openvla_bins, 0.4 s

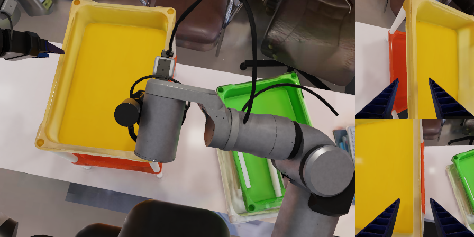R -48 -39 735, -8 -21 97, 98 15 12, 59. L -330 -174 782, 48 -9 87, 87 -4 -49, 59. Camera 1123, 0 -30 -95

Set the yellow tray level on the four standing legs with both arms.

128 132 119 128 128 128 149 124 131 119 128 128 128 148
